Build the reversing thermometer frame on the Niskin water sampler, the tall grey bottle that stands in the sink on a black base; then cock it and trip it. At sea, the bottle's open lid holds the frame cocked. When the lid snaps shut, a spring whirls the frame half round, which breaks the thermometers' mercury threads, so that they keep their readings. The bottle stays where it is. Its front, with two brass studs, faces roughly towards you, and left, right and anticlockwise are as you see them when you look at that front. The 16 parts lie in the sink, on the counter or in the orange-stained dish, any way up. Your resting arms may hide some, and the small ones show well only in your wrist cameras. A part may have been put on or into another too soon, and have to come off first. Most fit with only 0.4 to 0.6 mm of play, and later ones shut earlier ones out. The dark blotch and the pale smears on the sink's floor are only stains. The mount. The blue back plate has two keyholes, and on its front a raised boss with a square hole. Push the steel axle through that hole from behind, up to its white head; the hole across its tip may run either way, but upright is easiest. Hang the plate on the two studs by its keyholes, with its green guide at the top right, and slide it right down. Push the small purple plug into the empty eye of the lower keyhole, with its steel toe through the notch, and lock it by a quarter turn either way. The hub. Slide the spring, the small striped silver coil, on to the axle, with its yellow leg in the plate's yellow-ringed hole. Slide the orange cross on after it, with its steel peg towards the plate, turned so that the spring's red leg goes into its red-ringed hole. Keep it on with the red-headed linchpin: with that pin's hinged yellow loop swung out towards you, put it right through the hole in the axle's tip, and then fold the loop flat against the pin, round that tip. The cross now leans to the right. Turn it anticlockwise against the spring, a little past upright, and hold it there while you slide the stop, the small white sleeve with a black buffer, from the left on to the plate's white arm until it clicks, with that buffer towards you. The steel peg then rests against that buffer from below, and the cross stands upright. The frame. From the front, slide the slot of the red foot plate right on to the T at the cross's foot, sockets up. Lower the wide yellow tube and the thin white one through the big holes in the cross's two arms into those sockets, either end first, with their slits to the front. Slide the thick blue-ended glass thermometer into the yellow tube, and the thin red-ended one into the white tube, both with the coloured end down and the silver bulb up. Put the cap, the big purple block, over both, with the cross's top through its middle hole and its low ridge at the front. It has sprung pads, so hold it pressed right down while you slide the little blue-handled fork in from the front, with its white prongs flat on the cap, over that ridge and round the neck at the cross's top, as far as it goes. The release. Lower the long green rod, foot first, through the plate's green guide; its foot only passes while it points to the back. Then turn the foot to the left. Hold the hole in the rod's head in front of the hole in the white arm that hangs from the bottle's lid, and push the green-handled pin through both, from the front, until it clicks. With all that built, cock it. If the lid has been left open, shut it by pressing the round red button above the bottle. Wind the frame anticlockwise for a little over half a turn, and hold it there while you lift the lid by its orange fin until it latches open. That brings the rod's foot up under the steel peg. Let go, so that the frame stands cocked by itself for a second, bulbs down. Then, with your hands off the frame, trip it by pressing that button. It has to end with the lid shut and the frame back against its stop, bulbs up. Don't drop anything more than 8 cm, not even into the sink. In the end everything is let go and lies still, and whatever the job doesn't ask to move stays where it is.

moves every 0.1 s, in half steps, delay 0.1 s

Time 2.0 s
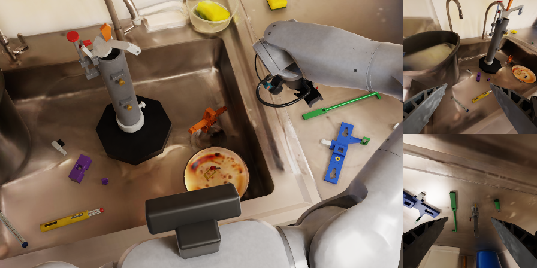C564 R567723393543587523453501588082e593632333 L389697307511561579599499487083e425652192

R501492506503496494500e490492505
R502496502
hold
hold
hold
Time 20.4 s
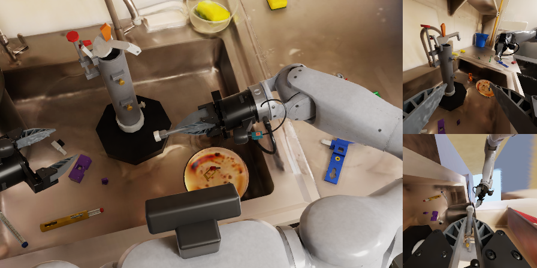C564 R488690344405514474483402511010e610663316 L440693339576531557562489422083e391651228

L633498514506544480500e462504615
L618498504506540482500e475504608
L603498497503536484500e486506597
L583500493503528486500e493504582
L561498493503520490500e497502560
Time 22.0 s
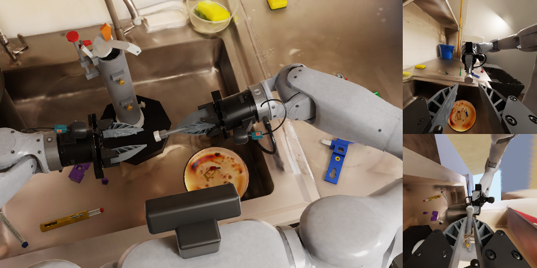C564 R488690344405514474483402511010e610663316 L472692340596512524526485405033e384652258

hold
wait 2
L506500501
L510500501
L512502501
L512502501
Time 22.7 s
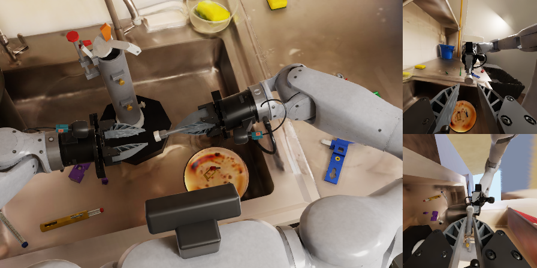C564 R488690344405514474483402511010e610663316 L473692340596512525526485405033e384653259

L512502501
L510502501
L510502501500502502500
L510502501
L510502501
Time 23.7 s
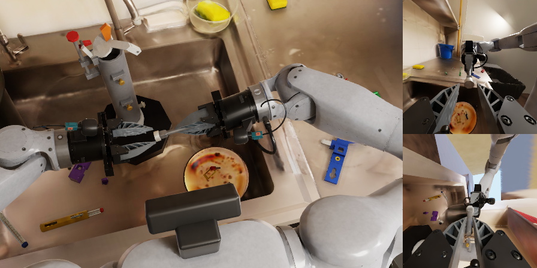C564 R488690344405514474483402511010e610663316 L477692341596513524526485404033e384653262

L506502499
L506500499
L508500501
L506502501500500500466
L502502498500502500466
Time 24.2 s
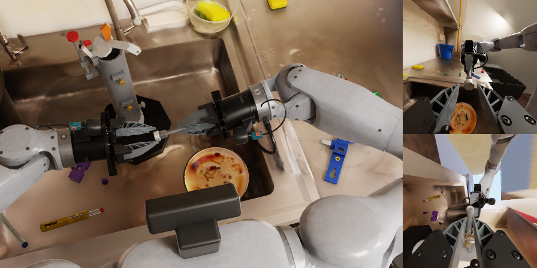C564 R488690344404514474483402511010e610663316 L479692341596513524525485404020e384653263

L500500500500500500481
L500500500500500500481
L500500500500500500481
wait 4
R500500500500500500514
R500500500500500500509
R500500500500500500506
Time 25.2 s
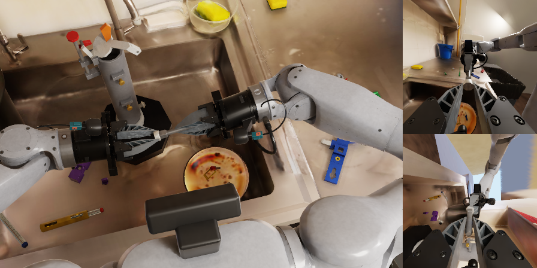C564 R488690344405514474483402511019e610663316 L479692341596513523525485404020e384653263

hold
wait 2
R529496509
R559492517
R556496523
R551472508
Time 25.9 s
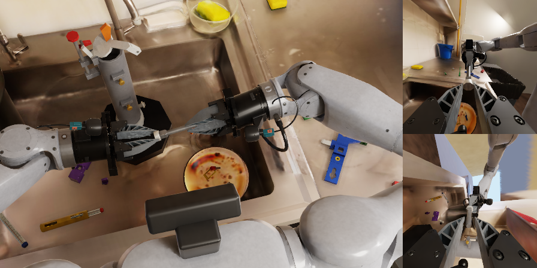C564 R496688346405513473483402511019e613660312 L479692341596513523525485404020e384653263

R555446495
R542420482502502498524
R523408468504502498524
R510442477504500498514
R506484495
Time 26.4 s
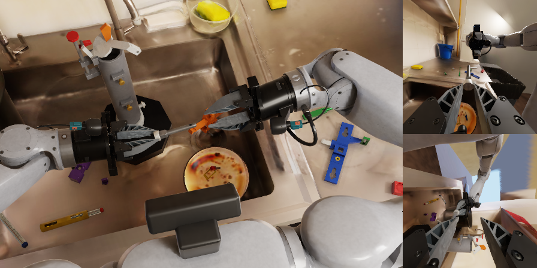C564 R504671341405514473483402511042e617653303 L479692341596513523525485404020e384653263

hold
hold
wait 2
R500504502e500500500
R500508504500500496500e500500502
R501516508503502492500e500498504
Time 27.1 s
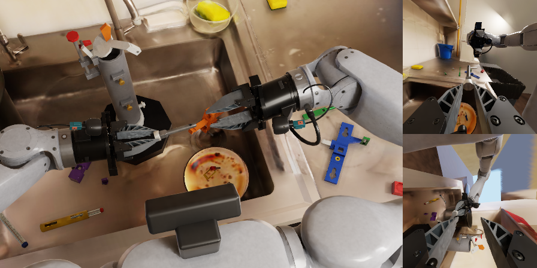C564 R504672341405516473481402510042e618652302 L479692341596513523525485404020e384653263

R501522512503504488500e500498504
R505530514504504482500e497496506
R509534517504504478500e497496508
R512538521504504476500e497494510
R516540523502504474500e495490512
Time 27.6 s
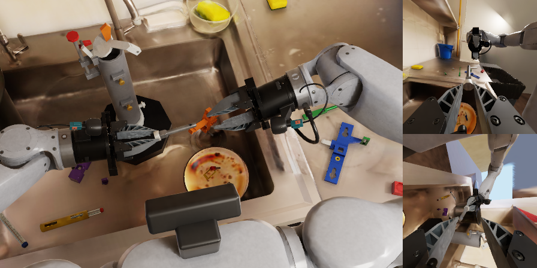C564 R506683345409535477462408510042e617651303 L479692341596513523525485404020e384653263

R520542524503504470500e495488512
R528540524505504468500e497486510
R536538523503504466500e497484508
R542536524501506464500e497482506
R548534522501506464500e498480504
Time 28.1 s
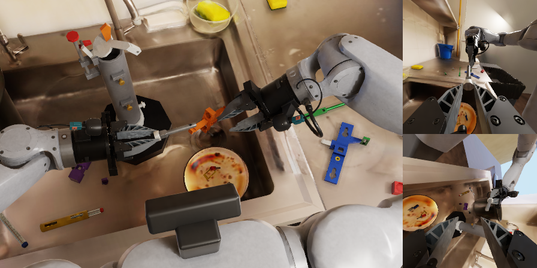C564 R515694349422559480438422511042e617649305 L479692341596513523525485404020e384653263

R556530521501506464500e498480502
R563524517501506464500e498480500
R565518516499506466500e500480498
R565512512499506468500e500480498
R565508510497506470500e500482496
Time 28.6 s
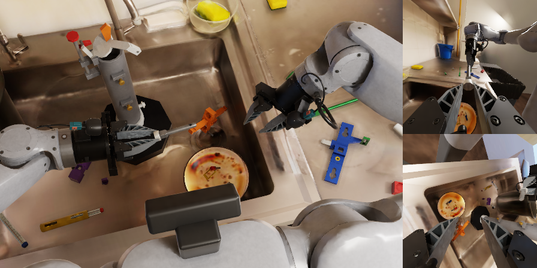C564 R531702352444581482417447517042e617644305 L479692341596513523525485404020e384653263

R562502505496506472500e501484494
R558500503498506476500e501486494
R550498500498506480500e501486492
R540496501497506484500e501490494
R530496503499504488500e500492498
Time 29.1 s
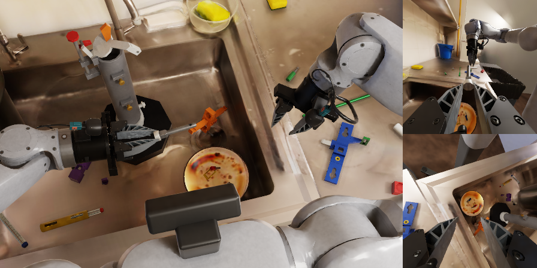C564 R545703351461590480409466523042e617641303 L479692341596513523525485404020e384653263

R518496502499502492500e500494498
R508496503e500496500
hold
hold
hold
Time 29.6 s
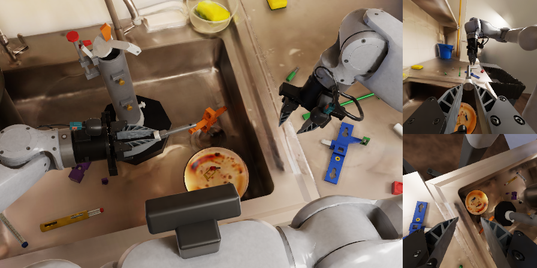C564 R548702351464591480408469524042e617640303 L479692341596513523525485404020e384653263

hold
R514514505500502496500e500500500
R547546514497508484500e498492504
R592582522492514471500e493482507
R631600517491516461500e491474511
R652596505490514455500e491474509
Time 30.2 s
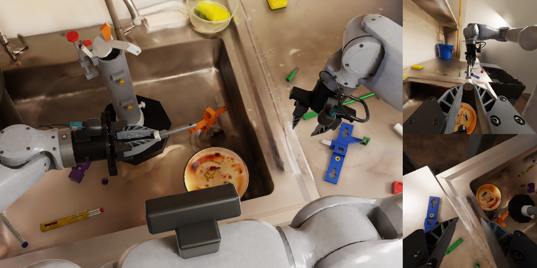C564 R569719355484596479406492533042e616637304 L479692341596513523525485404020e384653263

R643572496491512459500e491476507
R599542494494508473500e494482503
R543516496497502490500e498492502
R510502503
hold
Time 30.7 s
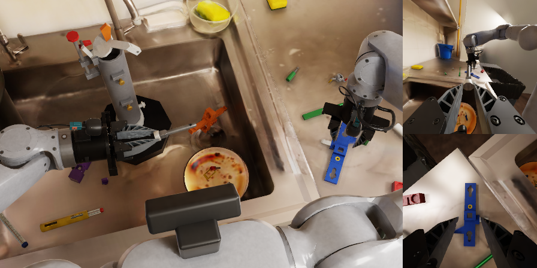C564 R585727354499597475407508537042e615635305 L479692341596513523525485404020e384653263

hold
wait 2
R499518494502500502500
R497538486504498504500
R494546479
R491544485e497502508
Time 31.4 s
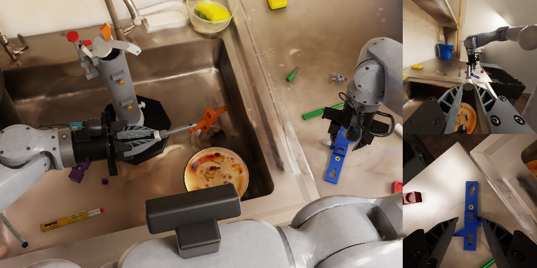C564 R585734353497597478407505536042e616637305 L479692341596513523525485404020e384653263

R495532490e493490513
R505520488
R501512492
R498510496
R498506498500500500460
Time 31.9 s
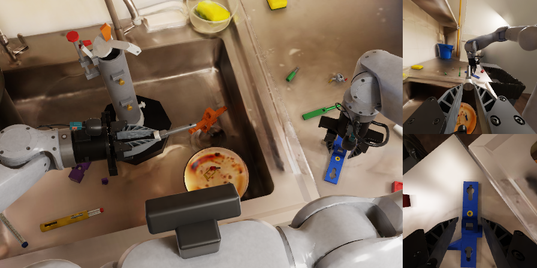C564 R585738352497597477407506536042e615638305 L479692341596513523525485404020e384653263

R500502498498500500460
R500500498500502500472
R500502498500502500471
R498502498500500500471
R498486500
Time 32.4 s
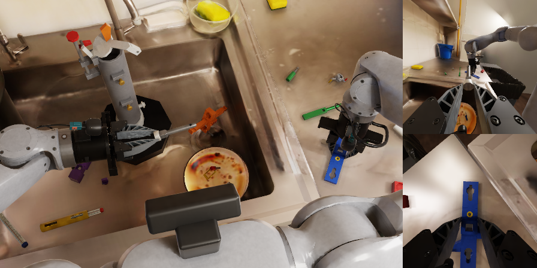C564 R585738351497597477407506537030e616637305 L479692341596513523525485404020e384653263

R500472500
R500454504
R499440506
R499460506
R501484506e494478501
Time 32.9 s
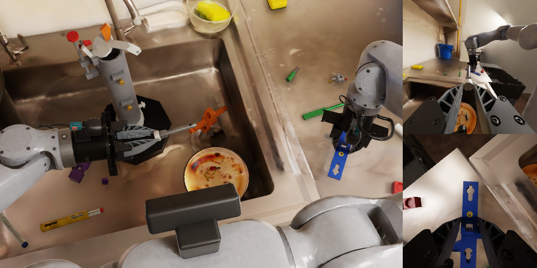C564 R585728352497597477407506537030e615634303 L479692341596513523525485404020e384653263

Re494486505
hold
hold
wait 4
R486496497499500506490 L498500500506500501490
R476492496501498510490 L496500502512500503490
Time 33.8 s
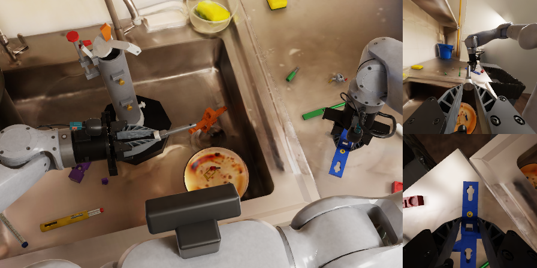C564 R584728352496597477407505537030e615632303 L479692341596513523525487404020e384653263

R472488500501498512490 L492502501514500503490
R470488499501498514490 L492500501514500501490
R472488500503498512490 L492502503514500501490
R480492498503500508490 L492502503510500503490
R478492500501500510490 L492502503510500503490
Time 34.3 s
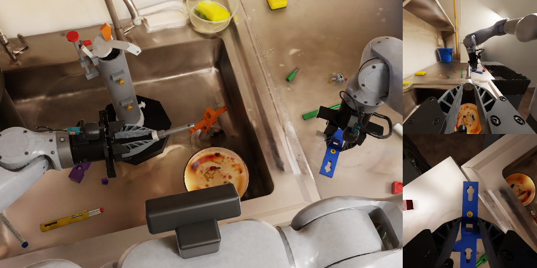C564 R578725351487597478407495535030e616632301 L477693342596512524524499403020e384653262

R474490500501500512490 L492500503512500503490
R472488500503498512490 L492500503512500503490
R470488497503498512490 L492500503514500501490
R470488497501498514490 L490500505514498501490
R472490500501498512490 L490502505512498503490
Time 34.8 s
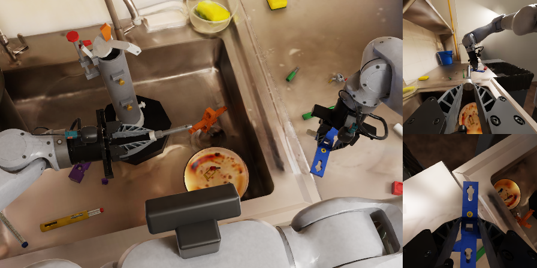C564 R571723350476595478407484534030e616632300 L476693342596511525524511403020e384653262

R474490500501500512490 L492500503512500503490
R470488497501500512490 L492500503514500503490
R472488498503498512490 L492500503514500503490
R470488497503498514490 L490500503512500501490
R472490500501498512490e507518493 L490500505512498501490
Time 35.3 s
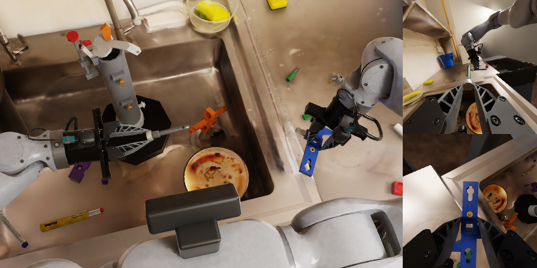C564 R564720349466592479409474533030e617633299 L474693342596510525523522405020e384653261

R472490500501498512490e506520495 L492500505512498503490
R470488499503498512490 L492500503514500503490
R470488497503500512490 L492498503514500503490
R470488497501498514490 L490500503512500503490
R474488498501498512490 L492500503514500501490
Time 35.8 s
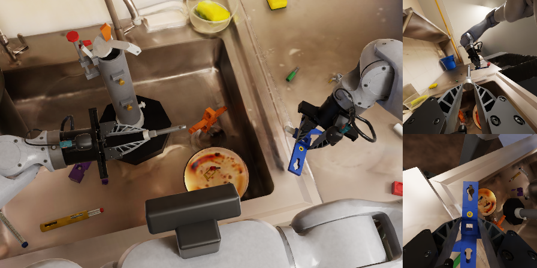C564 R557717348456588479412464531030e618635297 L473693343596510526522534408020e384653260

R472488500503500512490 L492500503514500501490
R472490498503498512490 L492502503512500503490
R474490498501498510490e504520496 L492500503512498503490
R472490498501498512490e504522496 L490500503512498501490
R470488499503498514490 L492500501512500501490
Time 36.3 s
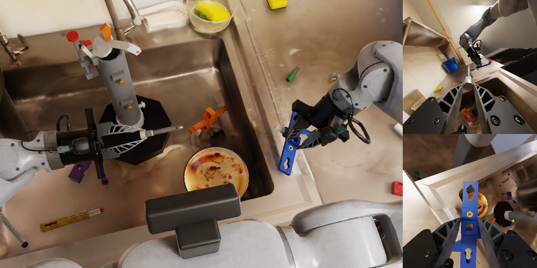C564 R549714348446582480417453530030e618638297 L471693343596508527521546414020e384653259

R470488499503498512490 L492500503514500503490
R472490498501498512490 L492498503514500503490
R472490498501498512490 L492500503512500503490
R472490498501498512490 L490500505512500503490
R470490497501498512490 L490500505514500501490
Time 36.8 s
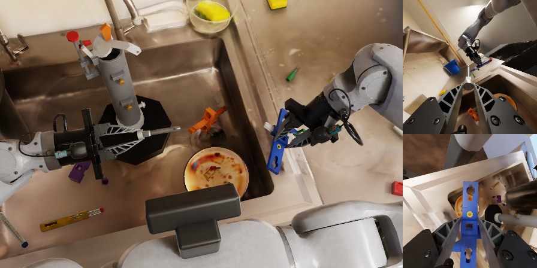C564 R543712347439576480422445529030e619640297 L470693343596508527519555419020e384653259

R470490495501498512490 L492500503514500501490
R470488495503498514490 L492500501512500503490
R472490498503498512490 L492498503512500503490
R474490498501498510490 L492500503512498501490
R472488498501498512490 L492500503512500501490
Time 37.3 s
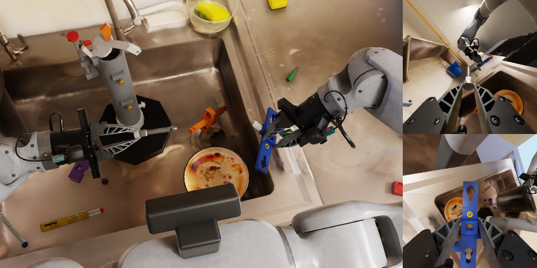C564 R536710346431570479427437527030e619643297 L468693344596506528518565426020e384654259

R470488497503500514490 L492500501512500503490
R470490497503498512490 L492500505514500503490
R472490496501498512490e502522502 L492500503514500501490
R470488497501498514490 L492500503514500503490
R472488498503498512490 L494500501512500503490
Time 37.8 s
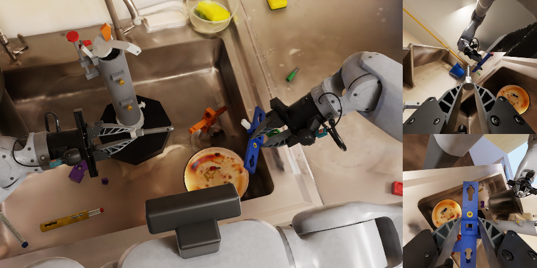C564 R528707346423561479436428526030e619647298 L466693344596505528515574435020e384654259

R470488499503498512490 L492498503512500501490
R470490497501498512490 L492500503512500501490
R470488497501498514490 L492500503512500503490
R470488495501498512490 L492500501514500503490
R470490495501498512490 L492498501514500501490
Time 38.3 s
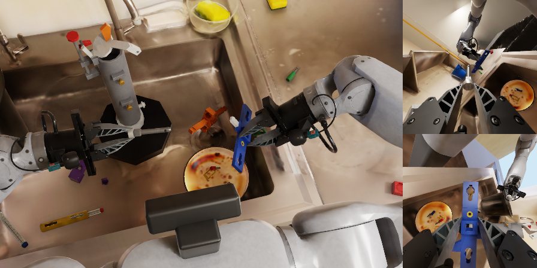C564 R521704345417552479444421524030e619652299 L465692345596504528513582444020e384655259

R470490497503498512490 L492500503512500501490
R472490498501498512490 L492500503512500503490
R470490495501498512490 L492500503512500503490
R470488497501498514490 L492498501512500501490
R470488495501498514490 L492500501512500501490
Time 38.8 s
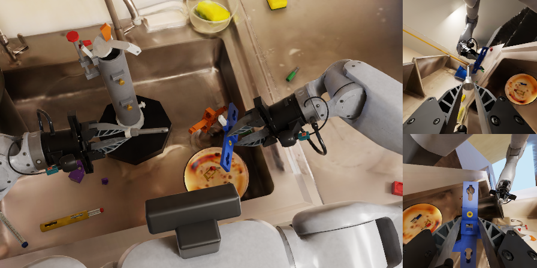C564 R515701344413544478452415523030e618657300 L463692345596503528511588453020e384655258

R470490497501500512490 L492500501512500501490
R470490497501500512490 L492500503512502501490
R470488495503498512490 L490500503512502503490
R470488495503498512490 L490498501514502503490
R470488497501498514490 L492498501514502501490
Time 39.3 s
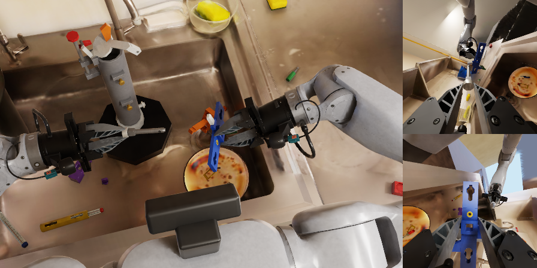C564 R508699343409535478461410521030e617663301 L461692345596502529509593464020e384655258

R470488497501498514490 L494500503512502501490
R470488497501498514490 L494500503512502503490
R470488497501498512490 L494498501512502503490
R470488499501500512490 L498498502510500501490
R470488499503500514490 L502500504510500501490
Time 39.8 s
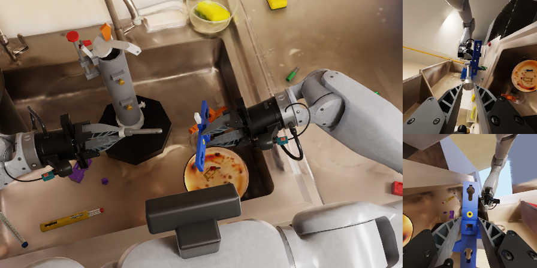C564 R500696343406524477471407520030e614671303 L460692345596500528507596474020e384654259

R472488498503498514490 L506500505510500503490
R472488498501498512490 L506500505510500503490
R474490500501500510490 L506498501508500501490
R476490498501500510490 L506498501506500501490
R480492498501500510490 L504498500506500501490e499492510
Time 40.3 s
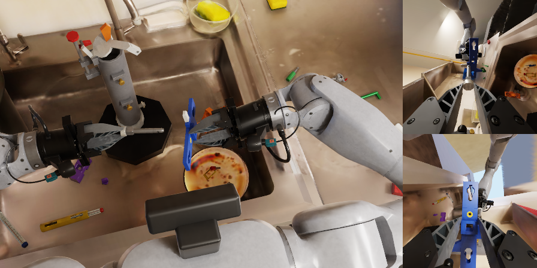C564 R494694342404515476480404519030e611679304 L461692346596500528506598481020e384654260

R482492500501500508490 Le499490510
R484492501499498508490
R484492501499498508490
R484496499501500506490
R486496499
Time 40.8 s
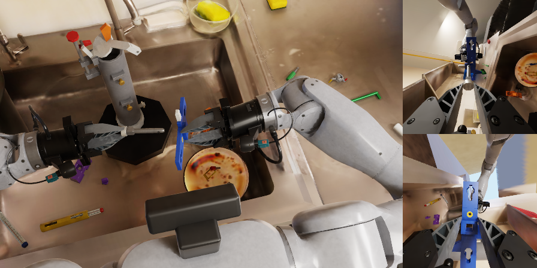C564 R490693342404509475486403518030e608684304 L461692346596499528506598483020e384653261

R488494499501500506490
R490494499
R490494501500500504490
R492496501
R492498501500500504490
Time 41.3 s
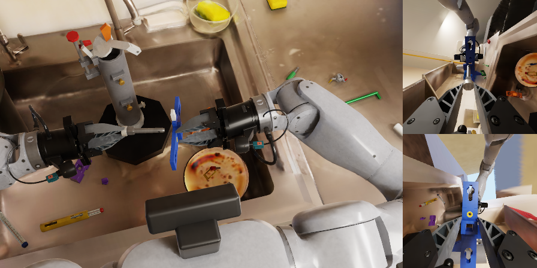C564 R488691341403506475489402518030e607686304 L461692346596499528506598483020e384653261

R492498501
R492496499502500504490
R492496499
R492496501500500504490e497498508 Le499490508
R492496501e497498510 Le499490508
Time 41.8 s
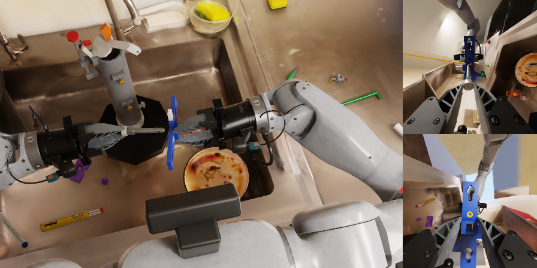C564 R486690341403502475493402518030e605688305 L461692346596499528506598483020e384653261

R492498501502500502490
R492498501
R492496501502500504490
R496498502
Re502494504
